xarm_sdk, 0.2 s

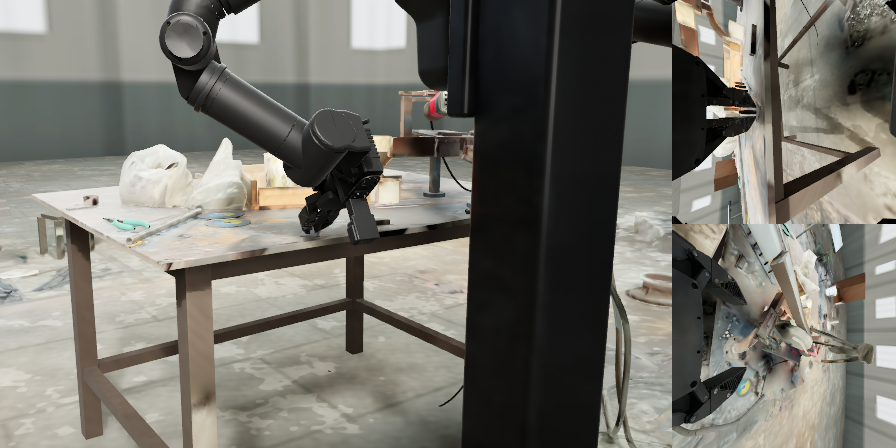R 274 -320 243, 79 24 -56, 30 -95 1, 108. L 210 198 24, 79 6 -61, -8 100 0, 19. Camera -980 663 277, 90 -39 -19, -40 -92 0
right.set_servo_cartesian([273.5, -319.5, 242.8, 179.4, -56.3, 17.8])
right.set_gripper_position(850)
left.set_servo_cartesian([209.8, 197.7, 24.2, 179.8, 52.2, -175.7])
left.set_gripper_position(147)

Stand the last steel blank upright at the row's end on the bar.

left.set_servo_cartesian([201.9, 196.6, 38.9, 179.6, 52.3, -175.9])
